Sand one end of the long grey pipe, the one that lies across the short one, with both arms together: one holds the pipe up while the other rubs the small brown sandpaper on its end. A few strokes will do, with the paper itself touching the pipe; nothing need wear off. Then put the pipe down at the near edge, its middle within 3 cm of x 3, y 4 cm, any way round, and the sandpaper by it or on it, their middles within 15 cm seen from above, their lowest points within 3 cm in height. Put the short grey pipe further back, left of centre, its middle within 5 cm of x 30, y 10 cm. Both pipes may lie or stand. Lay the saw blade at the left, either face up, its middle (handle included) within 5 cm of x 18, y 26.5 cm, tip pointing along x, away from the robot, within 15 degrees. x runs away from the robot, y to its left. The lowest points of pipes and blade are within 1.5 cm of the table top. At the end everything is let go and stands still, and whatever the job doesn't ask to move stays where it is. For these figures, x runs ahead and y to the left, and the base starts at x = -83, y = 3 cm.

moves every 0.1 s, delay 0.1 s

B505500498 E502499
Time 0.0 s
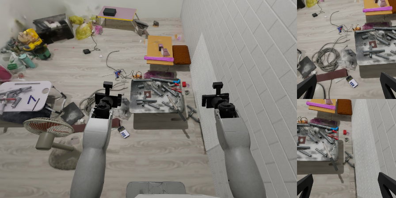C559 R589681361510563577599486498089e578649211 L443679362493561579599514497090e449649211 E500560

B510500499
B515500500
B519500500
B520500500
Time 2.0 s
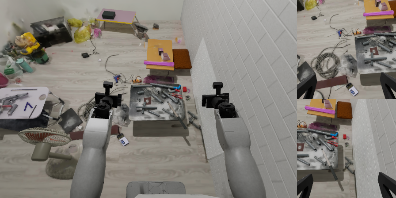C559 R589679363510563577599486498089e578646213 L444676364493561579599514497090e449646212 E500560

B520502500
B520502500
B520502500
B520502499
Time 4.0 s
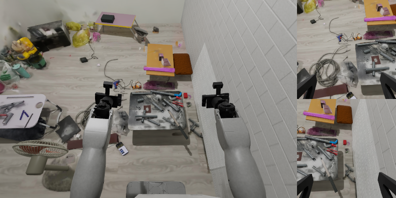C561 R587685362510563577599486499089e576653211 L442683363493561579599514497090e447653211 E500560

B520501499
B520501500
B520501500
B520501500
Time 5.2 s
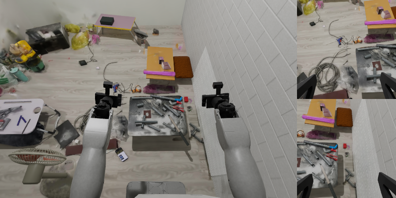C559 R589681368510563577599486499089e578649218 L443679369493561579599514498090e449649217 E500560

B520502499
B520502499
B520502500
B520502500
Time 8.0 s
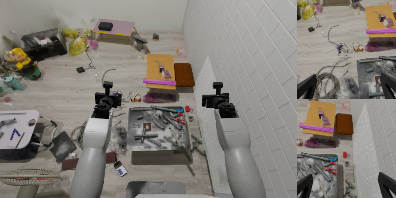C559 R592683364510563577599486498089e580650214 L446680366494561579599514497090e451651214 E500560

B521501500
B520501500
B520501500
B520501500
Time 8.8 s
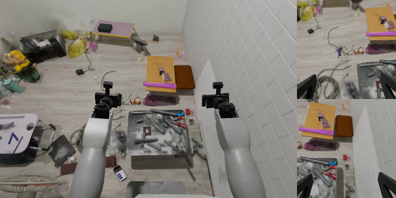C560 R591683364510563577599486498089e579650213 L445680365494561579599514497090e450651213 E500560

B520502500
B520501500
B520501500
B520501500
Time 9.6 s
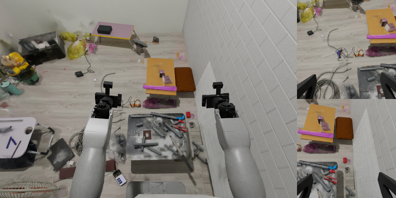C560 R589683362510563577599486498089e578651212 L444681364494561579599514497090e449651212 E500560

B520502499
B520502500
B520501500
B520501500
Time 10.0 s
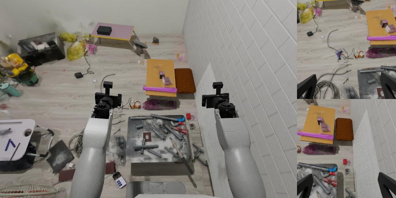C560 R590682364510563577599486498089e579650214 L445680365493561579599514497090e450650214 E500560

B520501500
B520501500
B520501499
B520501500
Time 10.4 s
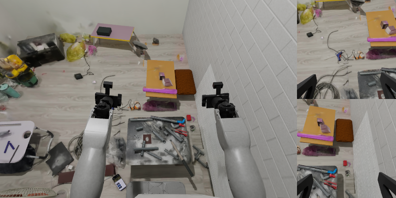C560 R592684368510563577599486499089e582652218 L447682369493561579599514498090e453652217 E500560

B520502500
B520502500
B520502499
B520502499
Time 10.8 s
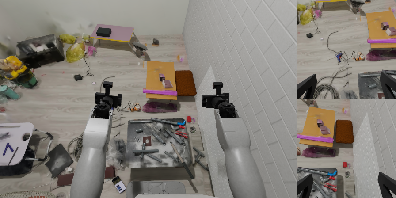C559 R592682364510563577599486498089e581650214 L447680365493561579599514497090e452650213 E500560

B515501500
B510501500
B506501500
hold
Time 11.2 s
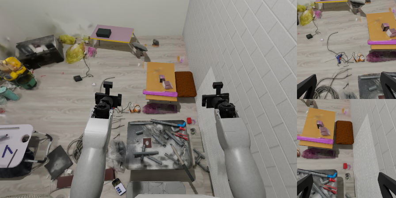C561 R592684359509563577599486499089e582652209 L447682359493561579599514498090e453652207 E500560

hold
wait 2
R496506498499498500500 L501508499499500500500
R493513496499496500500 L502516499498500500500
R487524492498494500500 L503528498496500499500
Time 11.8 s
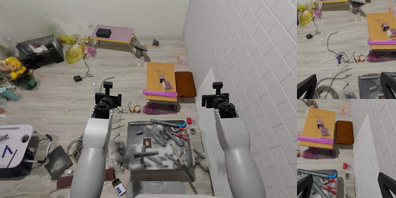C559 R587682363508564577599487501089e579648212 L443681363493562578599514498090e450648212 E500560

R487532489496493499500 L507535497496500499500
R488533487496492499500 L508535498496500498500
R488531489497492499495 L509536497495501498494
R489531489497492498495 L506536498495501499494
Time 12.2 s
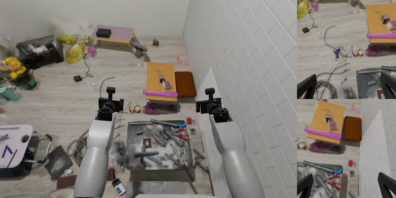C559 R580693359500566575598487512087e581648210 L445695362494567574599513497087e451648213 E500560

R487534488496492498500 L506536498496500499500
R492523492497494499500 L505524499
R494522492497494499500 L507525499497500499500
R491526492498493499500 L507530499496501499500
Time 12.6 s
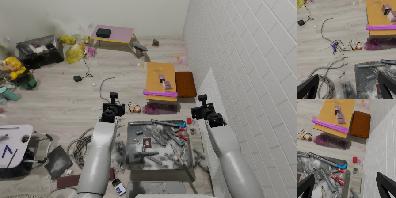C559 R575704355493570571597487521084e584647210 L446706361495570571599512496083e452648215 E500560

R487532489497492499500 L507535499495501498500
R492523492497495499500 L505524498497500499500
R492520494498494499494 L506524499497500499494
R490523495498493499494 L508530499497500498494
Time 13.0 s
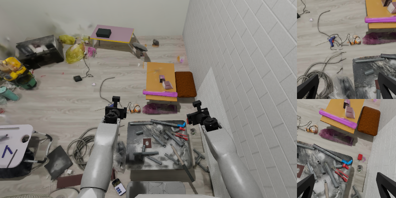C559 R569714352487572568595488530082e585647210 L448718360496574567599510495081e454648219 E500560

R488530492497491499500 L508537499495500498500
R493522493498494499500 L506525498497500499500
R494521493498495499500 L507524499497501499500
R492524493498494499500 L507528500497501499500
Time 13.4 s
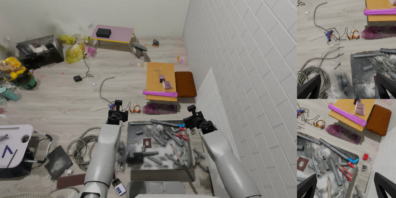C559 R564724349482574564591489539078e586647212 L449730359497577564599509494077e455648224 E500560

R486530492497491499500 L507536499495500499500
R491522493497494499500 L506524500497500499500
R494520495498495499494 L508523500497500498494
R492524495498493499494 L507528501497500498494
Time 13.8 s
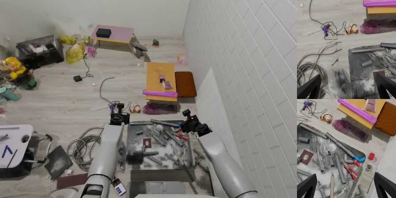C559 R559734345476576560587490548076e586647215 L451741358498580560600507494075e457647230 E500560

R486531492497491499500 L508536500495500498500
R492521494498495499500 L507523500497501499500
R493519496498495499500 L508522501497501499500
R487524494498493500500 L507527502497500499500
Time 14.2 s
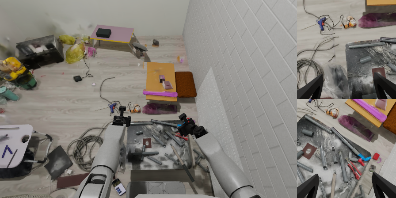C559 R555744342472579555582490556072e586647220 L453753357499583556600506493071e458645239 E500560

R482530492497491500500 L507537499495500499500
R490520495498495500500 L508521502
R485520495497495500494 L508520504497501499494
R480524494498493500494 L508526504497501498494
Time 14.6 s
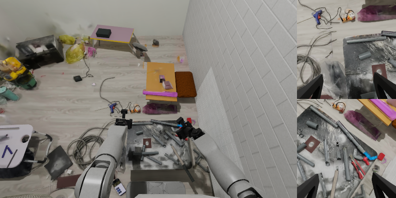C559 R552754339468581549577492564070e584647225 L454764357500585553600504493069e461641252 E500560

R476529493497491500500 L508539497494500498500e508493554
R483521496498494501500 L507526504
R485527493498495501500 L508523503498500499500
R490518496499497500500 L505518503e504505523
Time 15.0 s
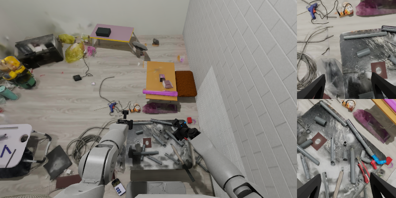C560 R548759334464582544571494570066e584649225 L458771355501588548600503492065e464636263 E500560

R486524494498495500500 L505527495497501499500e504511520
R488516496499496501500 L504522498496501499500
R487523495498494500500 L506522503498500499500
R492517498499496500500 L504519504
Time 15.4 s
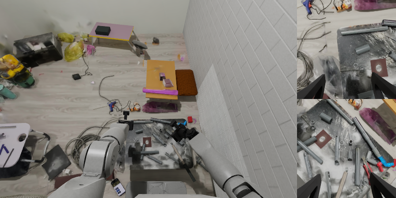C560 R540759335460583540566496575066e582650228 L456773355502590544600501492065e463634270 E500560

R496513497 L504515502
R494519496499497500495 L505520498497500500494
R494516496499497500495 L504519499496500500494
R491524493498495499500 L506526497496501500500
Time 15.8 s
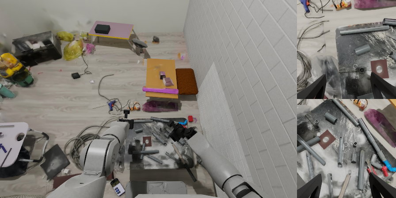C560 R536759332459583537563497577062e580650226 L456774353503591541600501491059e462634270 E500560

R494518496499496499500 L505521501
R492524493498494499500 L505525499497501500500
R498518496498496499500 L504521500496500499500
R501513499 L504516501
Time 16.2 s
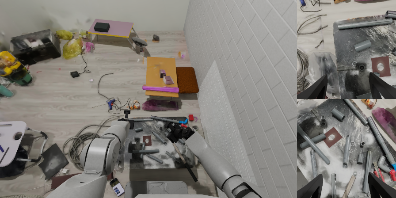C559 R537757331457585531558500582062e586649228 L463773354503593536600500491059e468633273 E500560

R498518498500496498500 L505519501498501500500
R499516497500496498500 L504518502497501500500
R495523494499494498500 L506525497496501501500
R498516498499496499500 L505522501496501501500
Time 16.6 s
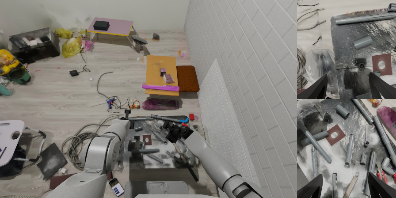C560 R529755328456585529553499585062e583650226 L459773351503594533600500491059e464633271 E500560

R497524495499494498500 L507525499496501500500
R500517498500496498500 L505521502496501500500
R501514497 L502516502e501520500
R498518497499495498500 L503520498497501501496e501524497
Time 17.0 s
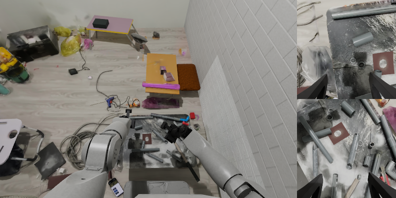C560 R528752326456586526549499587062e585649225 L461772350503596527600500490059e465631272 E500560

R499516497499496498500 L503519501497501500500
R496522495499494497500 L505526496496501500500
R500516499501496498500 L504523499496501500500
R498523496500494497500 L506527495496501501500
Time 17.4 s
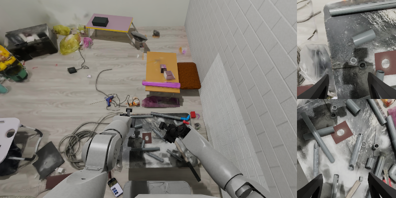C560 R526751325457588522543499590062e587650226 L462772350502597523599500489055e466632273 E500560

R500517497500496498500 L505521502496501501500
R501513497499497498500 L505515503497501500500
R498518497500495498494 L505519501498501500500
R500516498500496498494 L502518501497501500500
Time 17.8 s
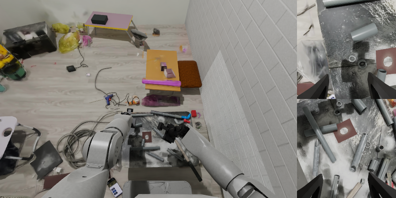C560 R527744321458589519538498593059e591646224 L465767349502598519599500488055e469627272 E500560

R496521496499494497500 L504526496496501501500e502529498
R499516498500496498500 L504523500495501501500e502528501
R497522497500494497500 L503527497495501501500
R500517499500496498500 L500523501495501500500
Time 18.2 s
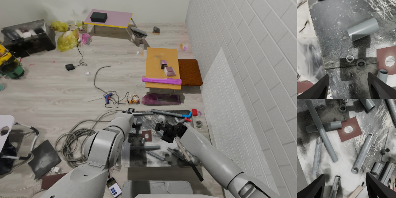C560 R519746316458589516531497595056e587650222 L462772342501599511599500487055e465632269 E500560

R502515498499497498500 L501515503
R498521497500494497500 L502519504
R492531493499490496500 L503526499
R494524495499493497500 L502524499498501501500
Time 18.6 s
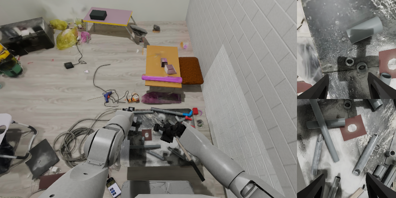C560 R518745319461592510522498598056e590649229 L464769351502599511599499487055e466630275 E500560

R495520499500495498500 L501524496497501501500
R491524498500492497500 L502517499503501500500
R489534494500489496500 L503511501509501498500
R491530494499491496500 L503506500509500498500e488540448
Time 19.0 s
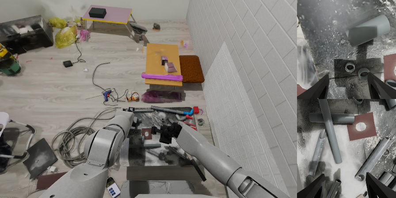C560 R521747312466594506512498599056e590644228 L467764346503599513599499486055e467629267 E500560

R481519496499492498495 L499507493506500499500e488535452
R480516498500493499495 L494508490505500500500e490525465
R486515499500494498500 L493507490
R490513498499495498500 L497504495502500500500
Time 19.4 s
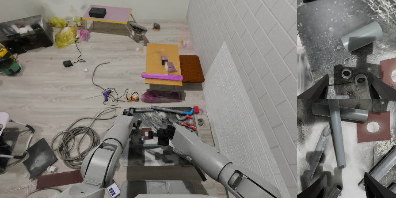C559 R516755317468595501501499600051e586646240 L468768349504598519599499486055e466638262 E500560

R491510499500496499500 L499499504
R491507500500497500500 L499498505
R492506499500497500500 L498501501
R492507498500497499500 L497502500
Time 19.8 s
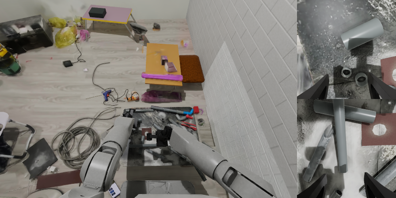C559 R514758316470595499497500600051e582646242 L468767351504598521599499486055e465639260 E500560

R492507499500497499500 L498501501
R491506499500497500500 L498501501
R491504500
R494502501
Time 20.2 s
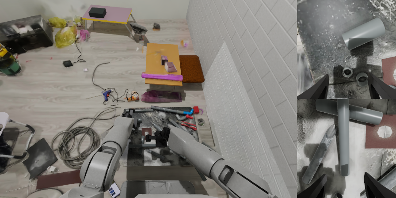C559 R513761315471596498493500600051e580646244 L468767351504598521599499486055e465639260 E500560

R495501501
R496500501
R495500501
R495500501
R495500501
R496500500
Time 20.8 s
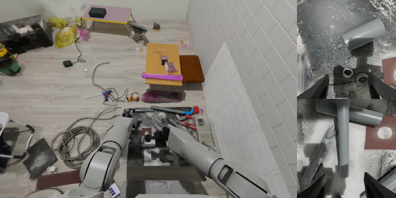C559 R512761315471596498493500600051e579646244 L468767351504598521599499486055e465639260 E500560

R498500500
hold
hold
R501502500
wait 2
R499505500
R498508500
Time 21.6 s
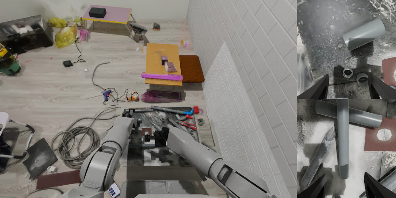C559 R512761315470595498493500600051e577646244 L468767351504598521599499486055e465639260 E500560

R494516499499499503495
R491522498499499505495
R491525498499500505494
R490525498499500504500
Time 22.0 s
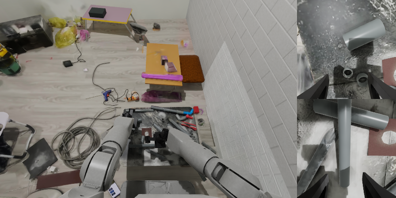C559 R511769314466594497491500600045e571645247 L468767351504598521599499486055e465639260 E500560

R492522499
R493518501
R494515502
R495514502
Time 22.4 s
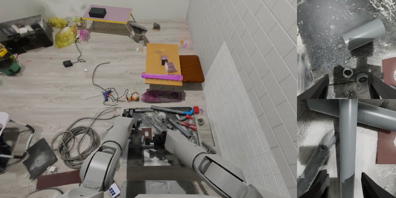C559 R510777314464593497491500600043e558642253 L468767351504598521599499486055e465640260 E500560

R495510502
R493506502e490504506 Le494515486
R496505502500500501460e502508499 Le494513488
R503506498500500501460 L498504496
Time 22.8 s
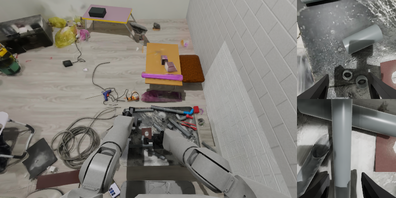C559 R505778315462593497491499600029e549639258 L468765353504597523599499486055e464640259 E500560

R508505500500500499472 L499503496
R507503501500501499480 L502500499
R508504500500501499480e503503498 L502499501
R507503500500501499480 L501499502
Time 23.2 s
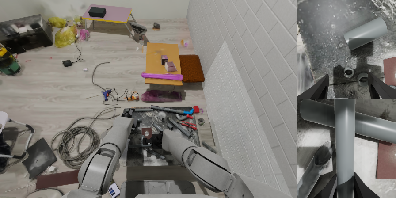C559 R505777315462593497491499600021e551639257 L467766351504598522599499486055e464640258 E500560

R507500499
R505496498
R506487498
R508481498
